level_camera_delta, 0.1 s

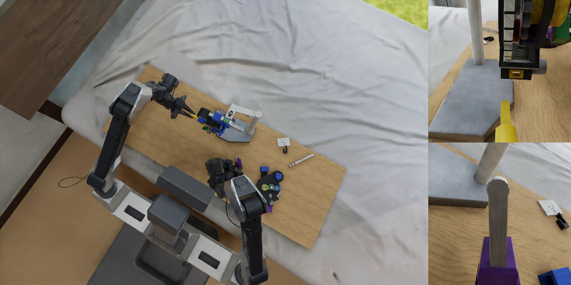R 114 1132 150, 54 69 48, 84 -46 -29, 24. L -100 1101 387, 76 55 -34, -40 -2 -92, 14. Camera 1229, 0 97 23, 100 0 0

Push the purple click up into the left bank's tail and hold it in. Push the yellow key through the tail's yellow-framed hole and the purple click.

R451508541522498504476 L515500484498508493486
